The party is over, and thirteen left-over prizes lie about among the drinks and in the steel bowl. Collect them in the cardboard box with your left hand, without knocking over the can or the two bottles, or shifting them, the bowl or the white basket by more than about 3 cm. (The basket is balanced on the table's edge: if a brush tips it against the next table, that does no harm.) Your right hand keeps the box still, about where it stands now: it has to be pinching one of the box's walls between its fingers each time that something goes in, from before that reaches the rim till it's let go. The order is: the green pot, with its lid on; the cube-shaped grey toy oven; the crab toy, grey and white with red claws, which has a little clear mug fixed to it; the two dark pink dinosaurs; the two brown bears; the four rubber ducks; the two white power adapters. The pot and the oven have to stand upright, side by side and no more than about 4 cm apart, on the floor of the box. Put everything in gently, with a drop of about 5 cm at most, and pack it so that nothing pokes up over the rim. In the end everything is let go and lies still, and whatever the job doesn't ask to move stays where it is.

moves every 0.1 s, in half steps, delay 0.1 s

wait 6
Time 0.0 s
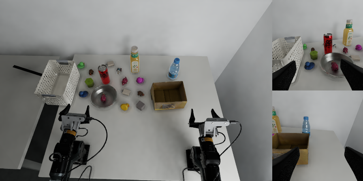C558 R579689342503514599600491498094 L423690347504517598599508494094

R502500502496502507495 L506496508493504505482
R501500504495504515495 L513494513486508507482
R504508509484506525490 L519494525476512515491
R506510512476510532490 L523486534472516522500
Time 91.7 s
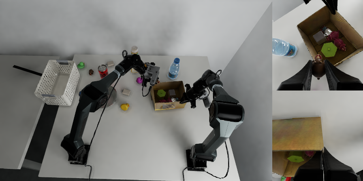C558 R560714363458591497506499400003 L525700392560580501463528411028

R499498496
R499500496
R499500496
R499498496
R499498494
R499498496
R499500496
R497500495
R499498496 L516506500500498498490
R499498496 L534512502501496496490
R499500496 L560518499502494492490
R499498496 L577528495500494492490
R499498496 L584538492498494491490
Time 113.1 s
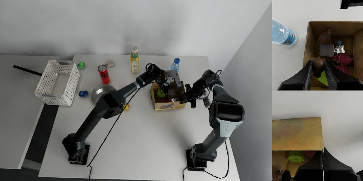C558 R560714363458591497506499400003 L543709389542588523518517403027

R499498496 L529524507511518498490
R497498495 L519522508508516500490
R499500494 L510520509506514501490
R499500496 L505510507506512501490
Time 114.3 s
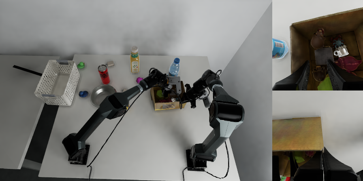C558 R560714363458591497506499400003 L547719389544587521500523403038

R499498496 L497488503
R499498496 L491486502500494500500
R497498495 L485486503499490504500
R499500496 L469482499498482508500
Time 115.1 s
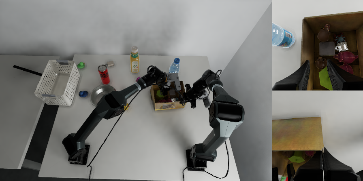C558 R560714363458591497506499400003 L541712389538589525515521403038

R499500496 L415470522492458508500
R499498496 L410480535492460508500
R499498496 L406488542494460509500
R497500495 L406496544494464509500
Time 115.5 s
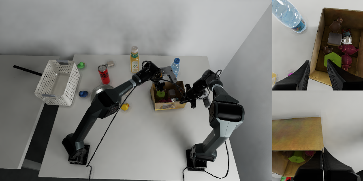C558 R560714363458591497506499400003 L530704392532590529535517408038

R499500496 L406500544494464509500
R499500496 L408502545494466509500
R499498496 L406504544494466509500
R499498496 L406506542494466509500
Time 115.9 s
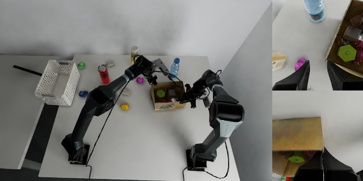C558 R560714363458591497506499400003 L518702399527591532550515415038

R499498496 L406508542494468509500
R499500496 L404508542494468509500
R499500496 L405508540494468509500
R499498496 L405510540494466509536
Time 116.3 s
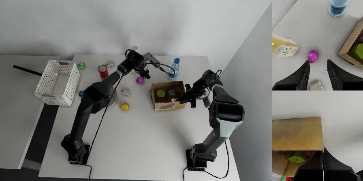C558 R560714363458591497506499400003 L504699407521592535566513426038

R499498496 L405510538496466509536
R497500493 L403510538496468509522
R497500495 L403508540496468509500
R499500496 L403510540494468509500
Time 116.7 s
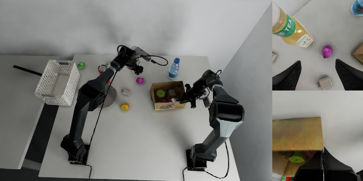C558 R560714363458591497506499400003 L491698414515592537578512439073

R499500496 L403510538496466507500
R499498496 L403512538496468507500
R499498496 L403518538496468507500
R497500493 L402518535496468507500
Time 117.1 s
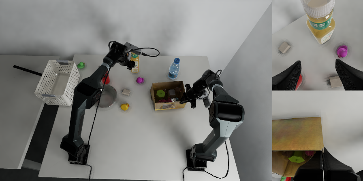C558 R560714363458591497506499400003 L477697421509592539588511453073

R497500495 L402522535494466507500
R499498496 L400524533494466507500
R499498496 L399528530494466509500
R499498496 L399530528494468509500
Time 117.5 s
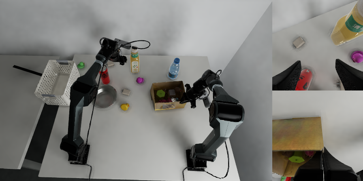C558 R560714363458591497506499400003 L464696427504591541595510470073

R499498496 L399530528494468507500
R499500496 L399530528494468507500
R499498496 L398530526497466505500
R499498496 L398532526497466505500
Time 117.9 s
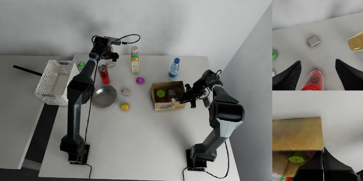C558 R560714363458591497506499400003 L450697432498591541599509486073

R499500496 L400534526497468505500
R499500496 L401538529499468506500
R499500496 L400540526501470506500
R499498496 L401542523501470504500
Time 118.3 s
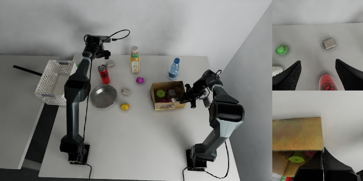C558 R560714363458591497506499400003 L436699436492591541600507503073

R499498496 L405540520501472504500
R497500495 L426540510497478505500
R497500495 L438544504494482507500
R499498496 L444542502494484509500
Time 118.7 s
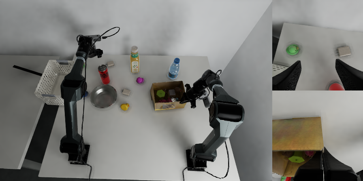C558 R560714363458591497506499400003 L423701439488590543598505518073

R499498496 L448540503494486507500
R497498495 L453538500494488507500
R499500496 L455536498494490507500
R499500496 L461534499492490508500
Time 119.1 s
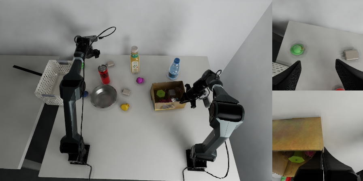C558 R560714363458591497506499400003 L418704440486589542597504524073

R499498496 L466532498492492508500
R499498496 L466532496492492508500
R499500496 L464528494492492508500
R499500496 L464528494494492507500
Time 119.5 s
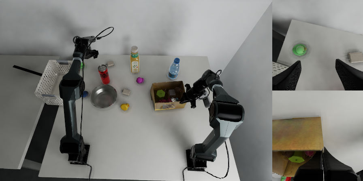C558 R560714363458591497506499400003 L415706441485590542596504527073

R499498496 L470526495494494509500
R499498496 L477524495494496509500
R499500496 L480520496494496509500
R497500495 L482522496494498509500
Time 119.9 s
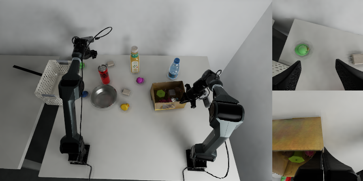C558 R560714363458591497506499400003 L413706441484590541596504529073

R499498496 L482520496494498509500
R499498496 L482520496492498508500
R499500496 L487518495494498507500
R497500495 L491512494495498503500
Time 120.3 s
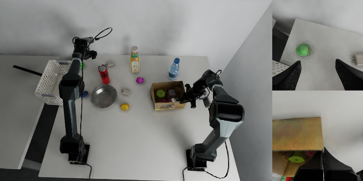C558 R560714363458591497506499400003 L412708441482590540595506529073

R499498496 L495504495
R499498496 L497502497
R499498496 L498502498
R499500496
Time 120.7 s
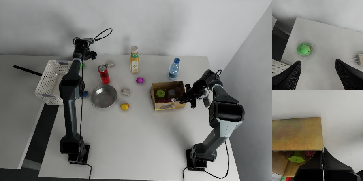C558 R560714363458591497506499400003 L411709440481590539595508530073

R499500496
R499498496
R499498496
R497500495
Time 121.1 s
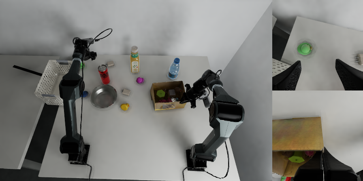C558 R560714363458591497506499400003 L411709440480590538595508530073

R499498496
R499498496
R499500496
R497500495
R497498495
R499498496
R499500496
R497500495
R499498496
R499498496 L504502517505502503500
R499500496 L507506534511504507500
R499500496 L498518553516508510500
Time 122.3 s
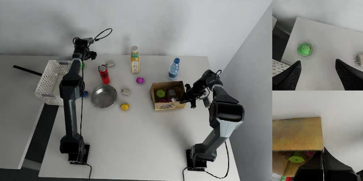C558 R560714363458591497506499400003 L411709441480590539595508530073

R499498496 L489528567518512510500
R499498496 L476536560515512507500
R499500496 L460542548511510507500
R499500496 L447536527505506503500
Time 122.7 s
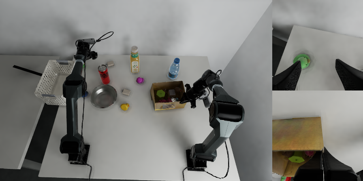C558 R560714363458591497506499400003 L409716449478586545596511526073

R499498496 L441528515
R499498496 L451524507500500498500
R499500496 L464524504501500496500
R497500495 L483518502
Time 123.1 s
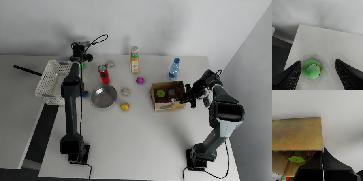C558 R560714363458591497506499400003 L398723450477587544596512526073

R499498496 L496520499499500496500
R499500496 L502520500499498494500
R497500495 L504518501499498494500
R499498496 L506516499497498493500
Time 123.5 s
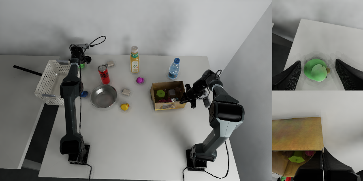C558 R560714363458591497506499400003 L396728449478588542596511527073

R499500496 L505510497499498494500
R499498496 L505508497497496493500
R499498496 L505504497499496494500
R499498496 L503504497500496492500
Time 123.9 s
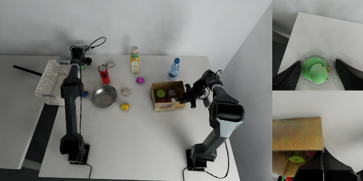C558 R560714363458591497506499400003 L397731448480590539596510528073

R499498496 L503506497498494489500
R499500496 L503506497500494492500
R499498496 L503504497499494494500
R499498496 L503504497499496494500
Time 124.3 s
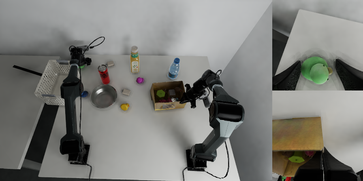C558 R560714363458591497506499400003 L396732448481590538595507530073

R497500495 L503504497499498496460
R499500494 L502504498499498496460
R499498496 L502502498499498496460
R499498496 L505502497498498498460
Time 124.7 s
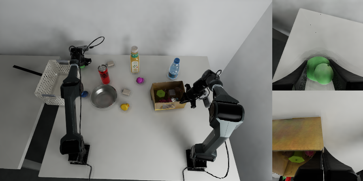C558 R560714363458591497506499400003 L396732448482591538595506531044

R497498495 L502502498500500498460
R497500495 L504502499500500498460
R499500496 L504502499
R499500496
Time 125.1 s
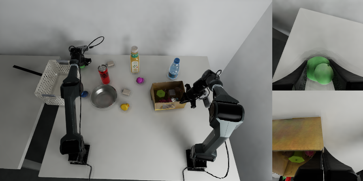C558 R560714363458591497506499400003 L396732448482591538595506532044

R499498496
R499500496
R499500496
R499500496
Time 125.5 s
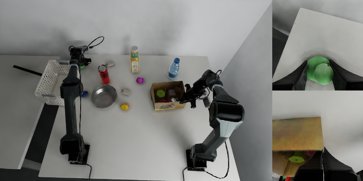C558 R560714363458591497506499400003 L396732448482591538595505532044

R499498496
R499498496
R499500496
R497500495
R499498496
R499498496
R499498496
R497500495
R499498496
R499498496
R499500496
R499500496
R499500496
R499498496
R499500496
R499500496
R499500496
R499498496
R499498496
R499498496 L510496500498504500490
R497498495 L522492501498510500490
R499498496 L543486500498516500490
R499500496 L561478502498524500490
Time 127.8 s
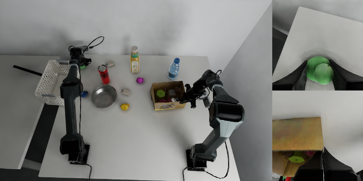C558 R560714363458591497506499400003 L397732447483591537595505530044

R497498495 L582466502500528500490
R497498495 L593456505502532498490
R499500496 L597444508507532497490
R499500496 L596436510509532498490
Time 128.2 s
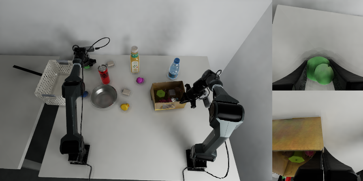C558 R560714363458591497506499400003 L408731446490593536598505517044

R499498496 L590432508509530498490
R499500496 L588432508511530498490
R497500495 L591434504511532496490
R499498496 L591432504511532496490
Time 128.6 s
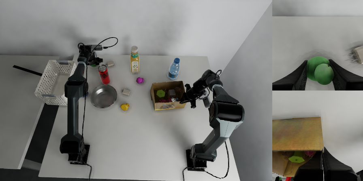C558 R560714363458591497506499400003 L422726446497593538600503501044

R499498496 L594434501511534496490
R499500496 L593436496512534494490
R499500496 L594434495512534494490
R499498496 L594436491512534494490
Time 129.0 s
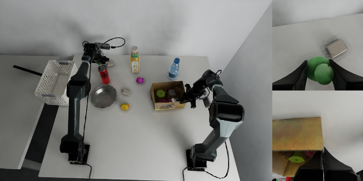C558 R560714363458591497506499400003 L434721445505592539599501485044

R499498496 L594442484510534494490
R499500496 L595446478508536492490
R499500496 L594448472506536491490
R497498495 L593450468504536491490
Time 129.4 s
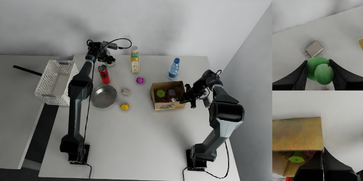C558 R560714363458591497506499400003 L449715442515591538594499465044

R499498496 L592452463504536493490
R499498496 L593454460504538493490
R497498495 L592456455502538490490
R497498495 L593458453502538490490
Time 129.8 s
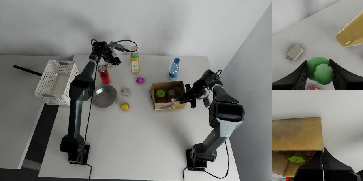C558 R560714363458591497506499400003 L461711435524591533585496448044

R499500496 L592458449502538490490
R499500496 L590462447502538490490
R499500496 L590464445501538488490
R499498496 L590464445501538488490
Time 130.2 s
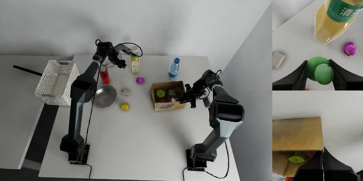C558 R560714363458591497506499400003 L473708427532591526573494432044

R499498496 L590466445501536488490
R499500496 L593466443501536486490
R499500496 L595468444501536486490
R497498495 L595468444502538484490
